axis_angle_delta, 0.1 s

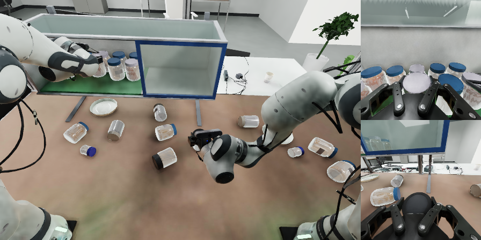R 466 -81 117, 92 16 -36, 18 -98 0, 80. L 783 520 379, 96 -10 -25, -10 -100 0, 72. Camera -144 34 822, 71 -1 -71, 2 -100 3

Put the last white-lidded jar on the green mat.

right position: 0.0 -0.1 0.3; rotation: -0.13 -0.99 0.10 0.2; gripper: 6.2
left position: -0.3 -0.1 0.0; rotation: -0.56 -0.25 -0.79 0.2; gripper: 6.2
